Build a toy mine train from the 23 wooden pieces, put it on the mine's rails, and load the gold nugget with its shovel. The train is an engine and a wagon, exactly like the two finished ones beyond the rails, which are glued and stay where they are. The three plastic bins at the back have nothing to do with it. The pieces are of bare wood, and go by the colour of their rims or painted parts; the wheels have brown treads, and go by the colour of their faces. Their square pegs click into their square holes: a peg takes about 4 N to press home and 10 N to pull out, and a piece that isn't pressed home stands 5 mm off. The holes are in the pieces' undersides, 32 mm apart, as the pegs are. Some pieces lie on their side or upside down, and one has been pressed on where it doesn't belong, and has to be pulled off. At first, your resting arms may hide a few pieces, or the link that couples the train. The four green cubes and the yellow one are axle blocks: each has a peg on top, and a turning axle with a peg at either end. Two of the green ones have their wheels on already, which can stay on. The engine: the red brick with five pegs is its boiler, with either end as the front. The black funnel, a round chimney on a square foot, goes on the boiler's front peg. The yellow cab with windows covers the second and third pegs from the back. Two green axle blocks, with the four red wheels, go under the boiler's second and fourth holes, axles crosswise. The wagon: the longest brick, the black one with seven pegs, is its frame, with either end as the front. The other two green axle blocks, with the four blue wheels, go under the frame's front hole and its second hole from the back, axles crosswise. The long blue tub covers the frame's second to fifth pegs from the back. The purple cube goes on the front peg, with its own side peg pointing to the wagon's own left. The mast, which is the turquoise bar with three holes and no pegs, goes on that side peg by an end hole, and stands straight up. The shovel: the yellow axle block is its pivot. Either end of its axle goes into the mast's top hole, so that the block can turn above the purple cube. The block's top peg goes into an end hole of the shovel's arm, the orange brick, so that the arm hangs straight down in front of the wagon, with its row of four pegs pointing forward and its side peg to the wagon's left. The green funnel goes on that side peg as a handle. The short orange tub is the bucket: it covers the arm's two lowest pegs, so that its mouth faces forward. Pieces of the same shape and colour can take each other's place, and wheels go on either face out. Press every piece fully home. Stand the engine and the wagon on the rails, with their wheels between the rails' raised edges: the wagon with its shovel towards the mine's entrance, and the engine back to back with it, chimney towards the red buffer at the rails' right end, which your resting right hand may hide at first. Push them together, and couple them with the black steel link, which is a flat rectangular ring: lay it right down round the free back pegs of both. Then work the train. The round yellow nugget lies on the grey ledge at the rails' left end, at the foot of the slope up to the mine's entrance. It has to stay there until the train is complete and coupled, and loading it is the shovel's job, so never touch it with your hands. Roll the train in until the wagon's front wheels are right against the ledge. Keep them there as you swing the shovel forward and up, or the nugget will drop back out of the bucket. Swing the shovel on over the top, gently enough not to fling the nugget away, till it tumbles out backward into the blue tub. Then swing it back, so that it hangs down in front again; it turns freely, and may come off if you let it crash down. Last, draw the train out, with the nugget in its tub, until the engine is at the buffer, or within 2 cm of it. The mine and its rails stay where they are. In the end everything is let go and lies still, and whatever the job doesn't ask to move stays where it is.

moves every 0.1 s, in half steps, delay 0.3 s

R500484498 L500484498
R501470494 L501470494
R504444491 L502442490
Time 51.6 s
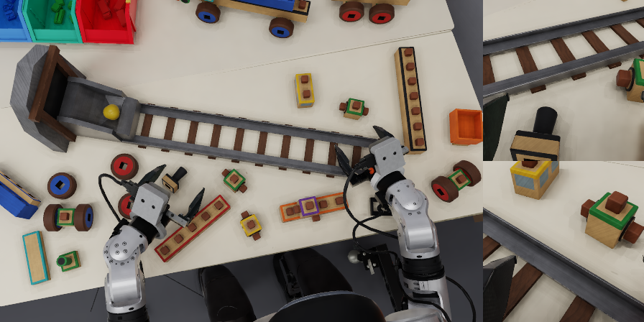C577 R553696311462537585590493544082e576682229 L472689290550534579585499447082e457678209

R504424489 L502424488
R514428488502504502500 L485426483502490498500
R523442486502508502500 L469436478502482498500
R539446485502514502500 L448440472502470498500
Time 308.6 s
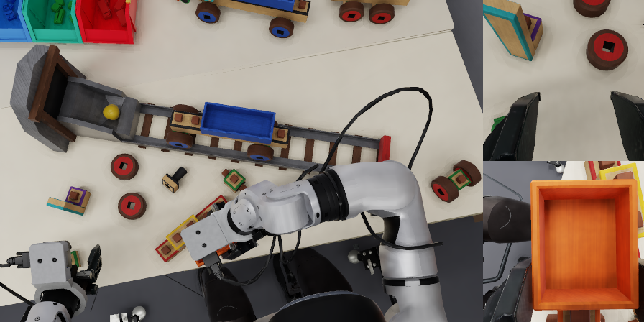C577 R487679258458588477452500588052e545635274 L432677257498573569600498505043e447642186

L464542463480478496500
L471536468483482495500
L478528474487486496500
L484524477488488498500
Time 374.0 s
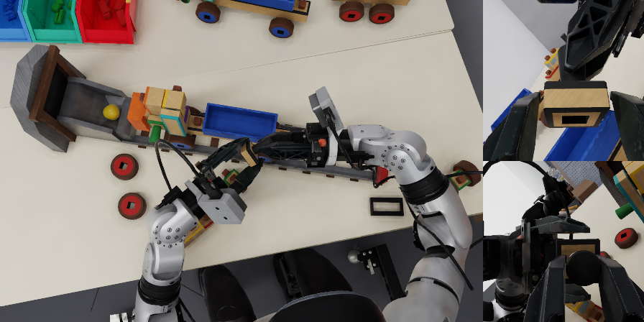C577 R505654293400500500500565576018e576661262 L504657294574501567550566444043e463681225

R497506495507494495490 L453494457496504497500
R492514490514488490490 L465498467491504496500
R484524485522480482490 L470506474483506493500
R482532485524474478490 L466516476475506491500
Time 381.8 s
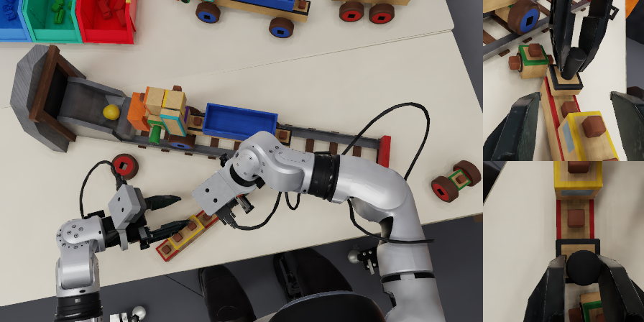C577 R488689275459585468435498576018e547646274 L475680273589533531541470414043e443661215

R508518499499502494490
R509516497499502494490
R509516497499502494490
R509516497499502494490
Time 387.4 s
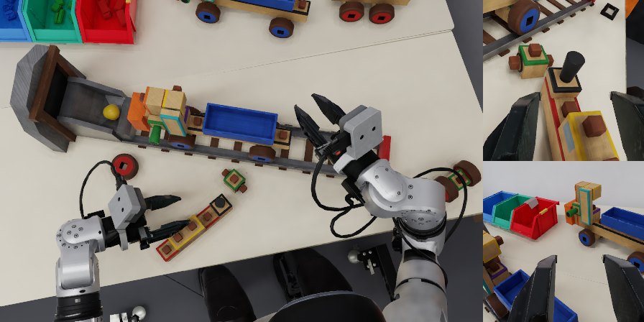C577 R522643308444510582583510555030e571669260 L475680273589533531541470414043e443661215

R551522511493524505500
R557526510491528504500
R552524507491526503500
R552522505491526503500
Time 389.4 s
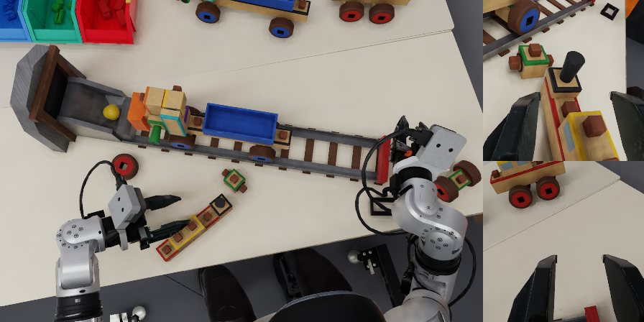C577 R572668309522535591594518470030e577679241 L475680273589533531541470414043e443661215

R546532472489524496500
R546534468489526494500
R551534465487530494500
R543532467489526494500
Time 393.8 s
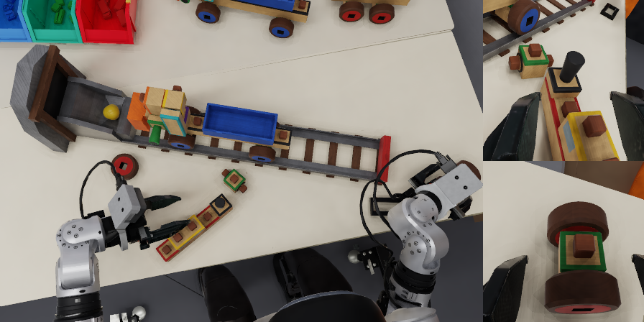C577 R600692288574549545556491418068e566687229 L475680273589533531541470414043e443661215

R517508507
R517508507
R517508507
R515508509
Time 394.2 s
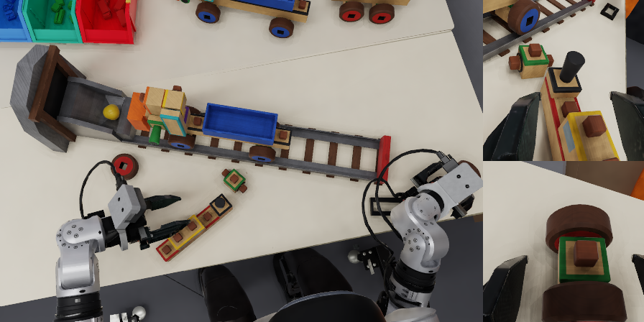C577 R602694289574548546557491418068e566687229 L475680273589533531541470414043e443661215

R515508509
R515508509
R515508507
R517508507
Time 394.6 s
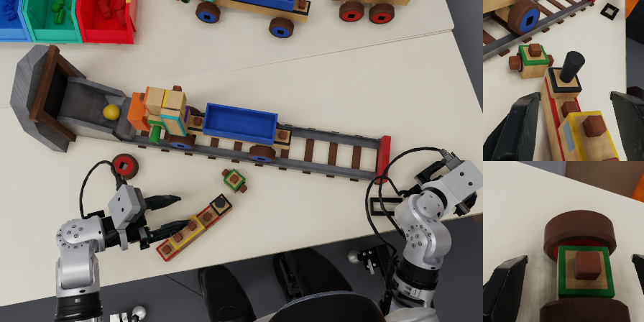C577 R604696291574549546557491418068e567686229 L475680273589533531541470414043e443661215

R517508507
R517508509
R515506509
R511502504
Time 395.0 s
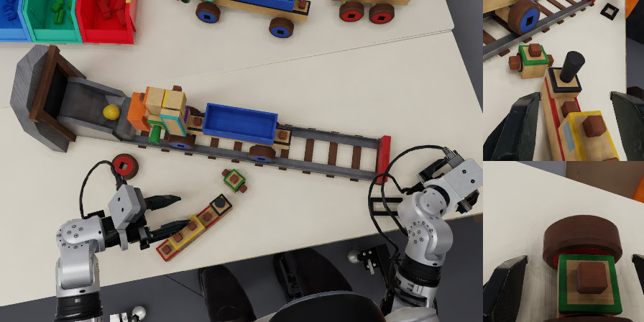C577 R606697292574549546557491418068e568686230 L475680273589533531541470414043e443661215

R508500501
R506498501
R506498501
R506498501
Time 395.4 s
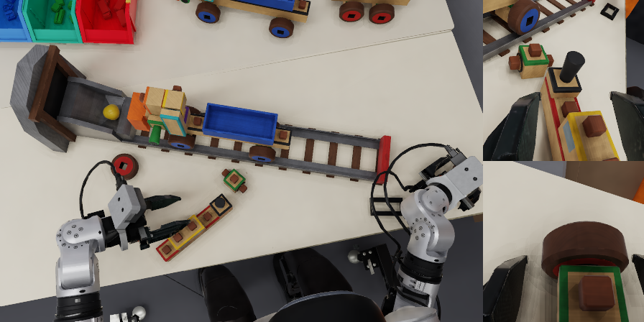C577 R607699293574549546557491418068e569686230 L475680273589533531541470414043e443661215

R504498501
hold
hold
hold
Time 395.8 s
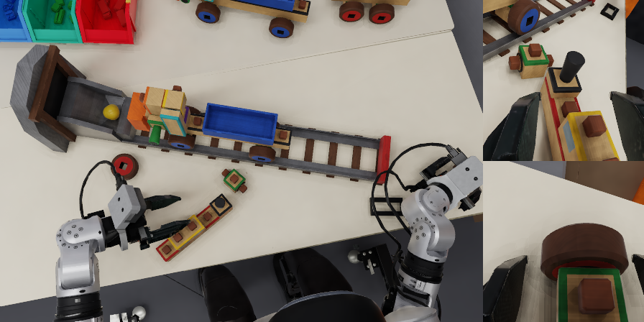C577 R608699293574549546556491418068e569686230 L475680273589533531541470414043e443661215

hold
R500500500500500500460
R500500500500500500460
R500500500500498500460
R500500500500498500460
R500500500500500500460
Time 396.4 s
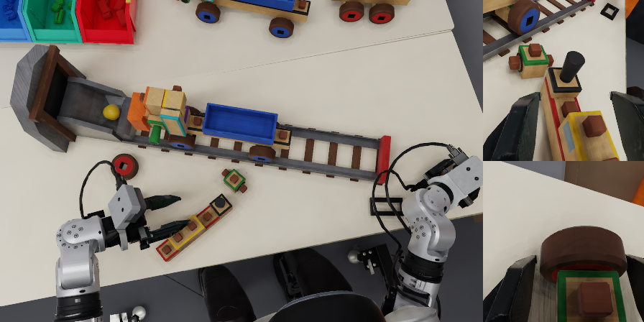C577 R608698293575549546556491418053e569685231 L475680273589533531541470414043e443661215

R500500498500500500460
R500492498
R500484500
R500470500
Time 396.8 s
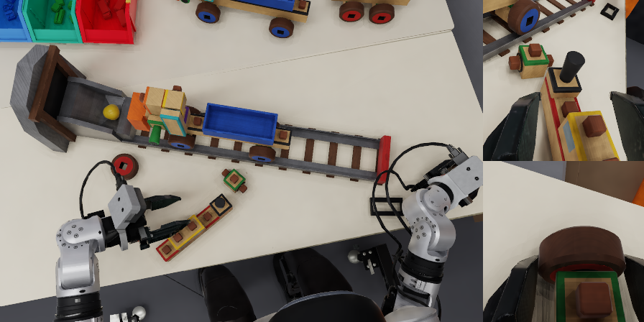C577 R608698293574549546556491418051e569685231 L475680273589533531541470414043e443661215

R498458502
R481448513500492500490
R467444523500484500490
R447448533500474500490
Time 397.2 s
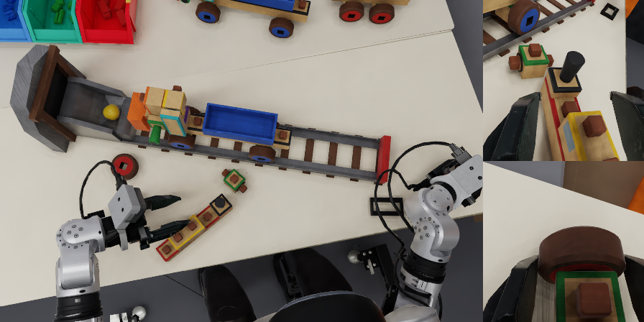C577 R608695293575548546556491418051e570685232 L475680273589533531541470414043e443661215

R439454536498468500490
R437462533498468502490
R433470533498466502490
R427478533498466500490
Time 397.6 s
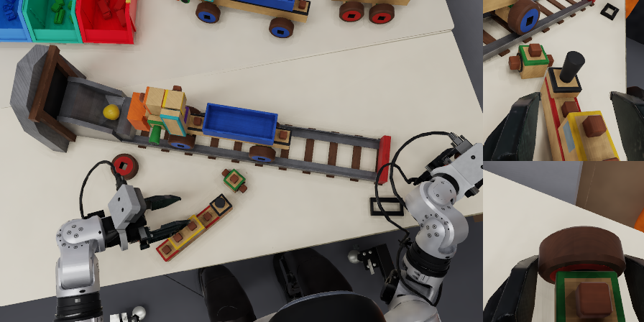C577 R602686297570548553564492423051e570684238 L475680273589533531541470414043e443661215

R432486528498468500490
R424492527498466500490
R416496527498462502490
R424498525500466500490
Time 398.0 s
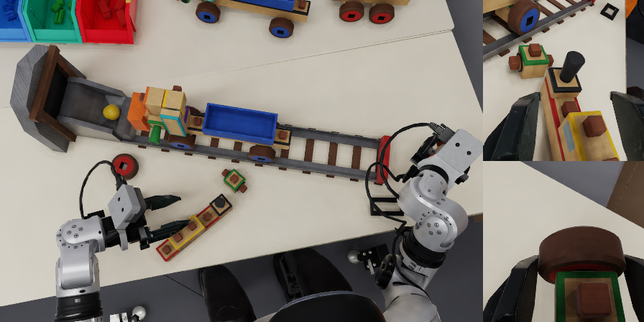C577 R592681303559549564576492436051e567683244 L475680273589533531541470414043e443661215

R423504521500466500490
R415512519500464500490
R424514515500468500490
R429522511498470500490e513502486
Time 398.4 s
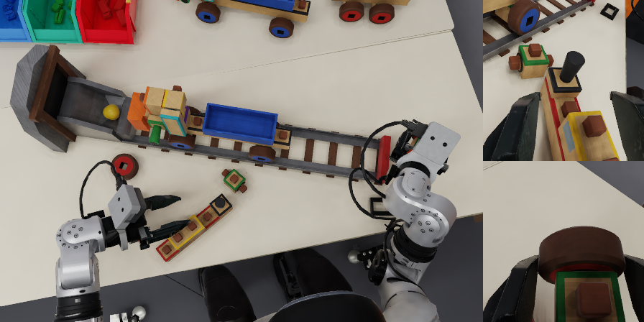C577 R581680307547549573586491450051e565683246 L475680273589533531541470414043e443661215

R433524508500472500490e517502483
R436526507500474502490
R444524506500478502490
R464514506500488500490
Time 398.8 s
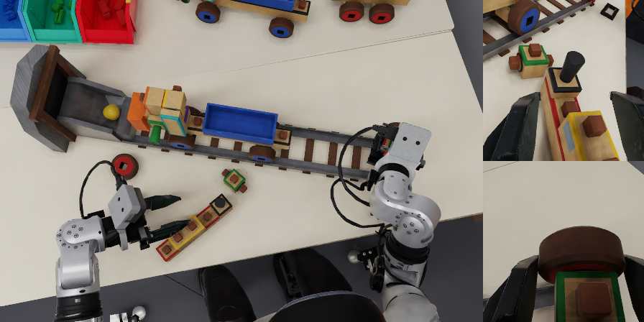C577 R569683309534549580594490466051e565683244 L475680273589533531541470414043e443661215

R473516503500490500490
R478518500500492502490
R478518500500492502490
R481514503500494500490
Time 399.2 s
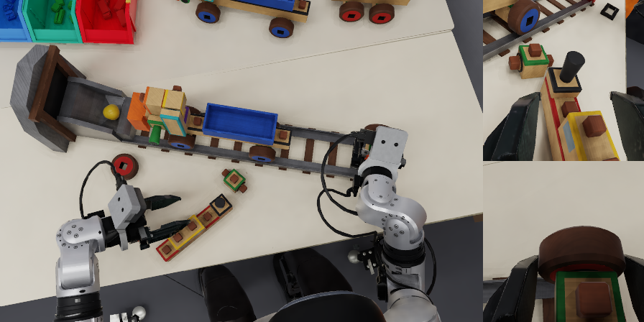C577 R562686309525550583597491477051e567684241 L475680273589533531541470414043e443661215

R484514501500494500490
R484514501498494500490
R484514501500494500490
R486510501
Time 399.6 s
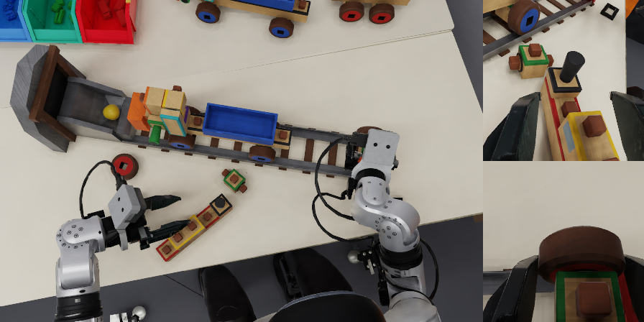C577 R559689309521550584598491481051e568684240 L475680273589533531541470414043e443661215

R492506501
R494502501
R496502501
R496502501
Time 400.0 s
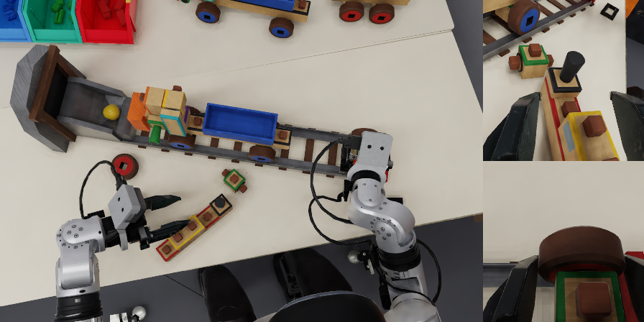C577 R557691309519550585598490483051e568684239 L475680273589533531541470414043e443661215

hold
hold
hold
hold
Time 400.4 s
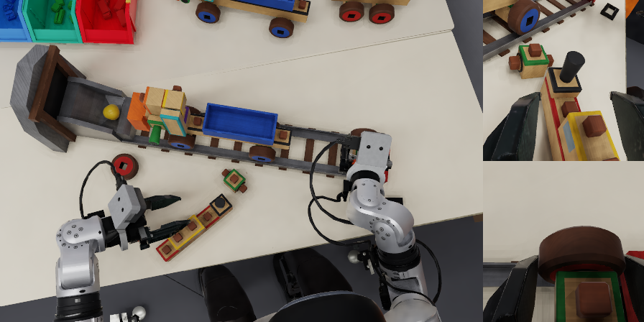C577 R557691309519550585598490484051e568684239 L475680273589533531541470414043e443661215

hold
R498506502
R497514504498500500490
R499514504
R502516502
R500514500
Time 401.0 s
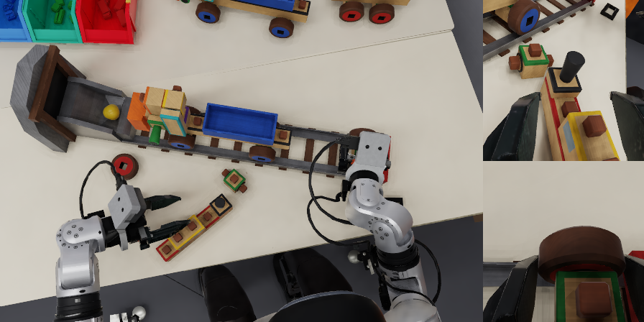C577 R556692309519550585598491484051e568684239 L475680273589533531541470414043e443661215

R502516500
R502516500
R502516500
R502516498
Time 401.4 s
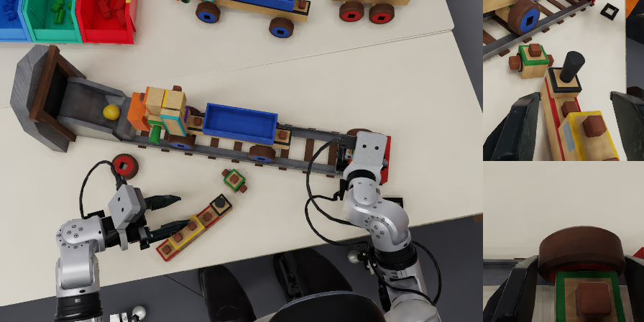C577 R556694310518551584598491484051e568684238 L475680273589533531541470414043e443661215

R504510499
R504506499
R504506499
R504506499
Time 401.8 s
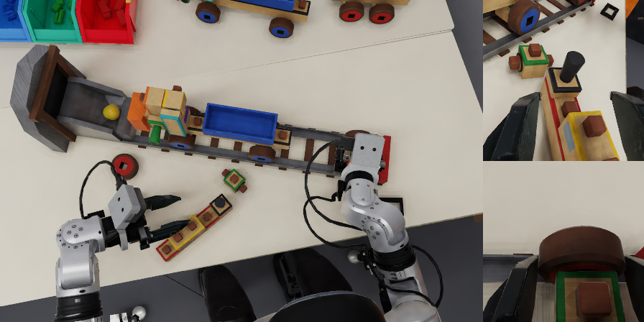C577 R555697310519550584598491484051e568685237 L475680273589533531541470414043e443661215

R504506499
R504506499
R504506499
R504506499
R504506499498500500514
R504506499498500500514
R504506499498500500512
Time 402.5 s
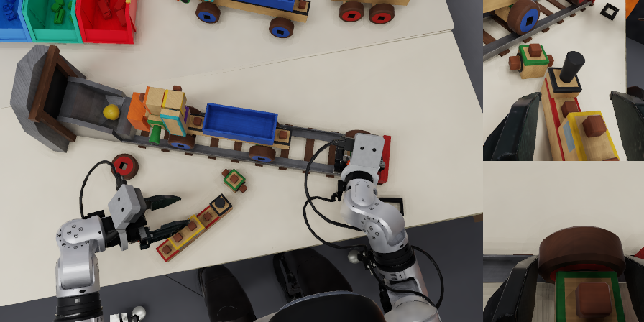C577 R555697310519550585598491484051e568685237 L475680273589533531541470414043e443661215

R505502497
R504502499
hold
hold
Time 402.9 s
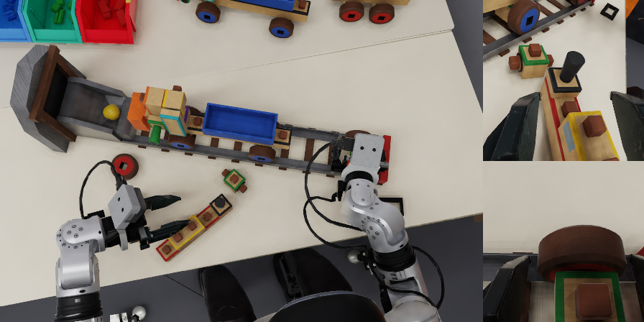C577 R556697310518551584598491484064e568685237 L475680273589533531541470414043e443661215

R499490486
R495482473
R489468451
R481460438
R465448459501490504500 L498498502
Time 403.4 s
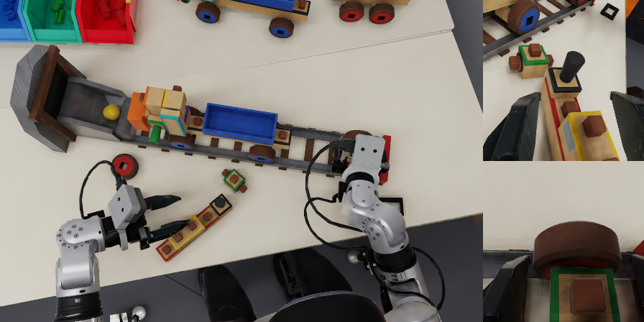C577 R556697309519551584598490484064e568685236 L475680273589533531541470414043e443661215

R451442489503482507500 L493498503502498500500e494484499
R437444509503476509500 L491496503e492482499
R431452508502472511500 L491496503500496500500
R430458508502470511500e483486548 L495498505
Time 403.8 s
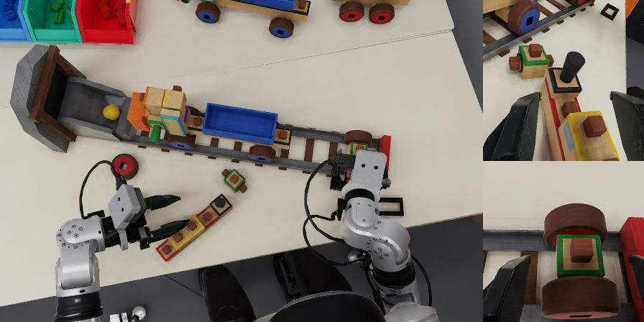C577 R553689302517550585599492485064e565686234 L474679273589533531541471414043e443661215

R426462507503468509500e498482544 L491498504500494500500
R420466506501466508500 L491498504
R414470503500466510500 L491496504500494500500
R416470501500466510500 L489494506
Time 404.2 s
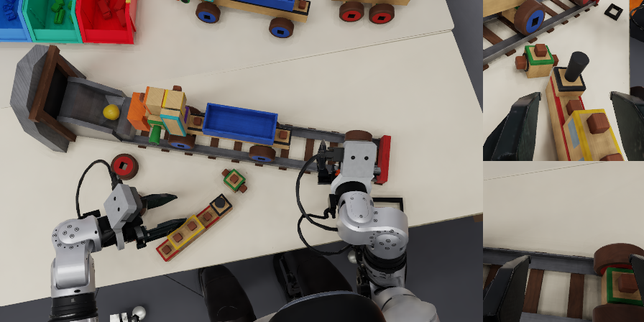C577 R542679304503547588600498498064e559685243 L473679274588534533543472414043e442659215

R415468497503466509500e501476539 L489494506502494502500
R419470496503468507500e507474538 L489494504e494484497
R420472494501466506500 L489494504502494502500e494482497
R412470490501464508500 L491496503
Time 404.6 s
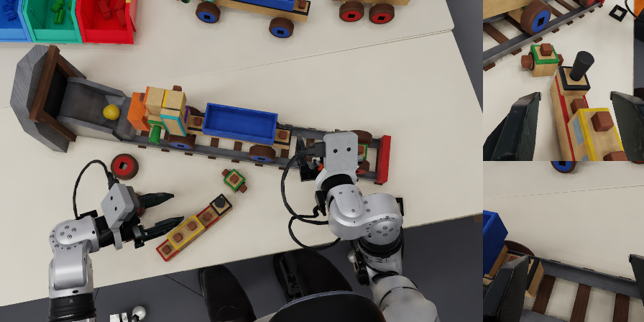C577 R529672305484544588599503516064e557681250 L472679275587534535545472415043e442658214

R425472490501468506500 L493498505
R423474486503466505500 L489498504500494500500
R422472484503464505500e487472528 L489496504
R430474485504468503500e491474527 L489496504
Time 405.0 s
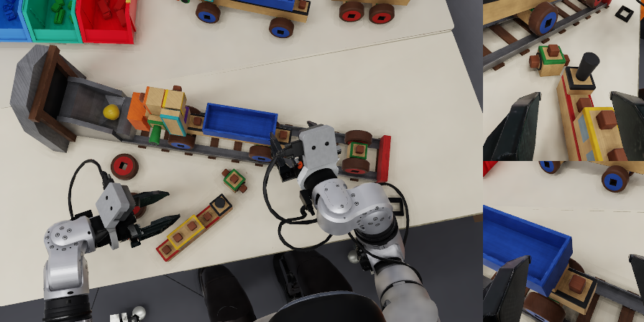C577 R517666305467540585594506534064e557677257 L470678275586535537547473416043e441656214

R430474483504468501500 L489494506502494500500
R423474478504464503500 L489494506502494500500
R436478480504470501500 L489494504
R437480478504470499500 L489494504502496500500e496486499
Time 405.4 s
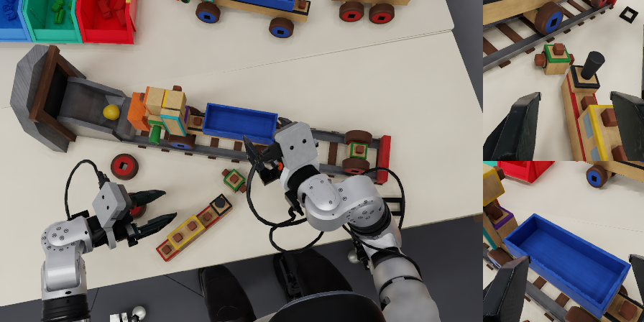C577 R505661303450537579586507551064e554673261 L468678276585535539549473417043e441656214

R432476473507466497500 L487494506502494502500e496484499
R443480477506472499500 L491496504
R444484474507470497500 L491496506500494500500
R437482468507464497500 L487496506
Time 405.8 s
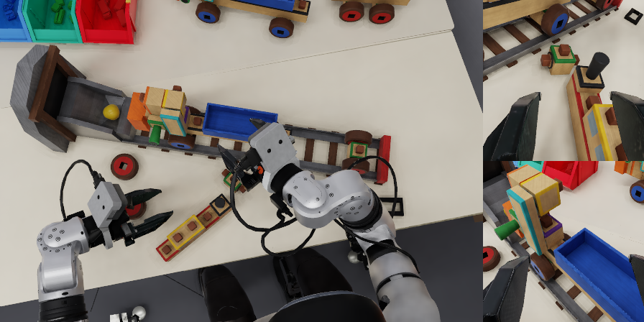C577 R493656299435534569574506567064e551669264 L467677277584536541552474418043e441655214

R430478461509456494500 L484494507500494500500
R432484459510456492500 L485494505500492500500
R439492456510458490500 L485496505500492502500
R443496457510458490500 L482494507502492502500
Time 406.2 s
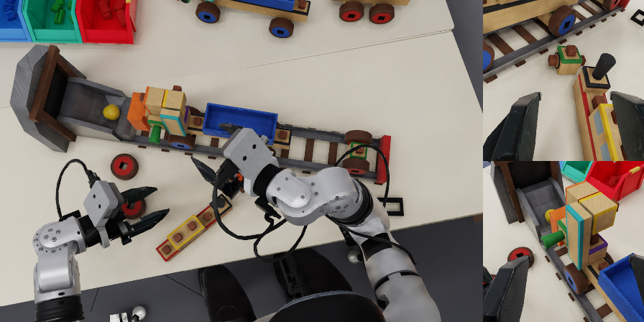C577 R483653294423531555559502581064e547664267 L465676278582536544554475419043e441653214

R449498458510458488500 L484492507502492502500
R455500459510460488500 L482492507502492502500
R462506461511460486500 L482492507502492502500
R466510461511462484500 L482494507502492500500
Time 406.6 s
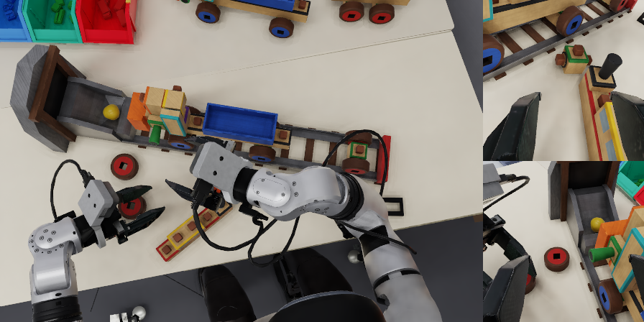C577 R472651286412533535535494594064e545658270 L463676278580537546557476421043e441653214

R474514467511462482500 L482492507502492500500
R477516467511462482500 L482492509502492502500
R488522475512464480500 L482492507502492502500
R492524476512466478500 L482492507502492502500
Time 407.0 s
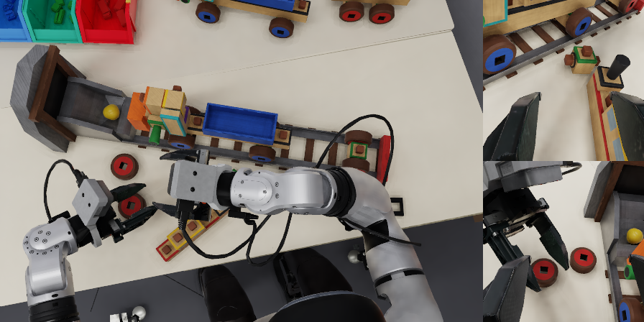C577 R466653278410540514509486599064e543651272 L461675279578538549560477423043e440652214

R499526482513468476500 L482492507502492502500
R502528486513468476500 L482492507500492502500
R509530496514470476500 L482492509500492500500
R512532500515470474500 L482490509502492500500
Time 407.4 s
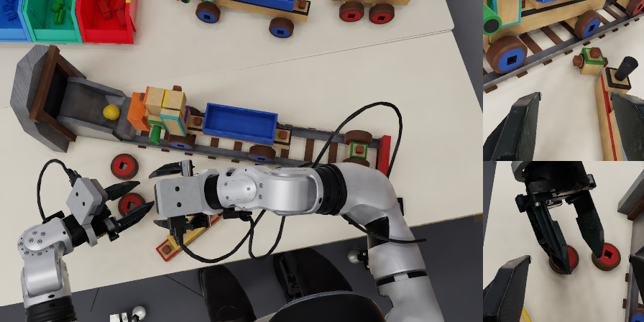C577 R464658272415552497484480597064e542645273 L459674280576539552563479425043e440651214

R519532506515472472500 L482492507502492500500e498486502
R523534510516474470500 L482494507502492502500e498486500
R529534519516478468500 L482494507502494502500
R532532524516478468500 L484496507502494500500
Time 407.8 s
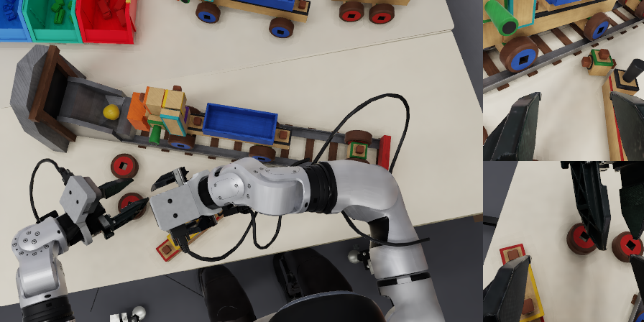C577 R466665269427566485461477589064e541639273 L456673281574539555566479427043e440651214

R537530531518480467500 L483494505500492502500
R540530536518482467500 L483496505500492502500
R543528540519484465500 L482494507500492502500
R545526543519486465500 L482494507502492500500
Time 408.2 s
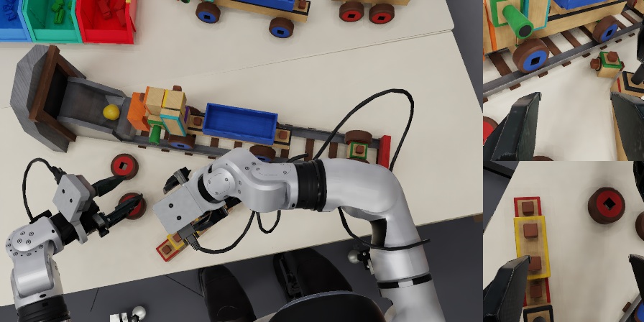C577 R472673271445581480443480579064e540635273 L454672282571539558568481429043e440649215

R548524549519488463500 L482494507502492502500
R552522552519492463500 L482494507502492502500
R533510541514496476500 L487494506
R528506538514498480500 L487494504
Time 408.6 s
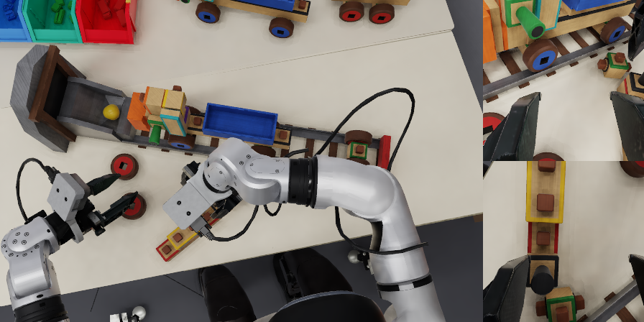C577 R481679276466593483430487570064e538633272 L451671283569540560571482432043e440649215

R526506535513500482500 L487494504500494502500
R528506538514500480500 L487494504
R521502532513502486500 L489496504
R513500527510502490500 L489496504
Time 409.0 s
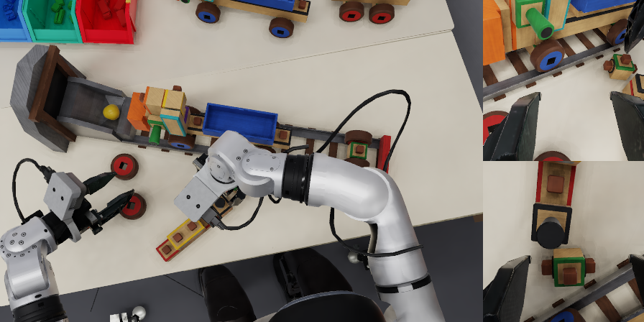C577 R488684281484598489425495566064e537632271 L450671284567540562572482433043e440648215

R508500522509502494500 L492500501
R507502519507502495500 L492504499500496502500
R505502519507502495500 L494502499
R505502517507504495500 L496498501
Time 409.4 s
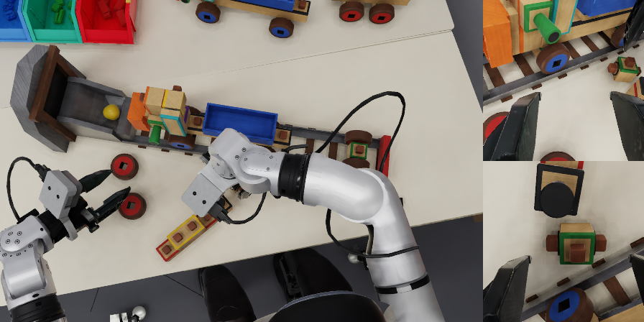C577 R493687285494600494424500565064e536633271 L449670285566540564574483434043e440648215

R505502517507504495500 L495492503
R507502518507504497500 L495494503
R501498516504504499500 L496496501
R499494514504504501500
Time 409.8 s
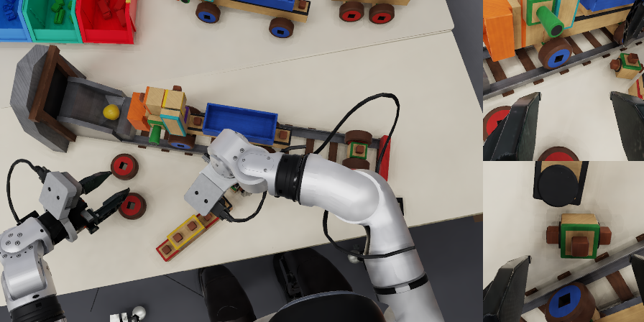C577 R494688286498600496423501564064e535634271 L448671284565541564574483435043e440648215

R496490511504504503500
R496490509504504503500
R496490509504504503500
R496490511504504503500
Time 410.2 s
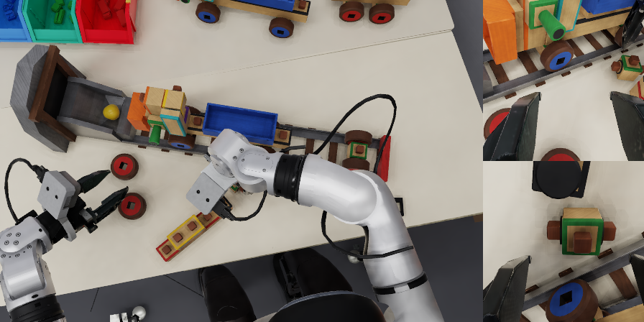C577 R495690287501600497424502564064e535634271 L448670285565541564575483436043e440648215

R496490509
R497492508
R497496504
R498498502
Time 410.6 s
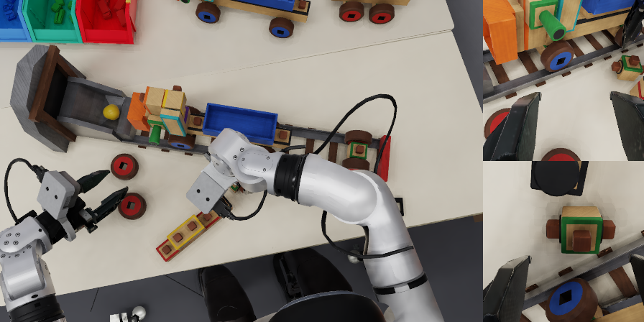C577 R495689288500600497424502565064e535634271 L448670285565541564575484436043e440648215

hold
hold
hold
hold
